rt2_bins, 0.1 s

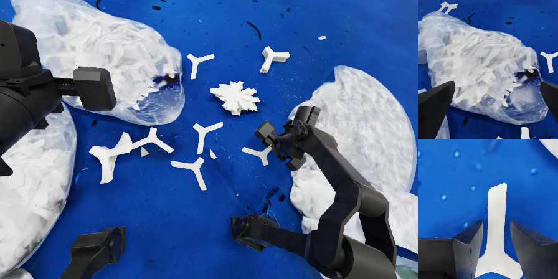R 265 -338 15, 10 -13 -99, -73 -68 2, 28. L 356 199 298, 78 0 -62, 0 -100 -1, 86. Camera 163 2 605, 22 -17 -96, -4 -99 16

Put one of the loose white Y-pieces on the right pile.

0 128 129 128 129 128 128 171 128 128 128 128 128 128 0
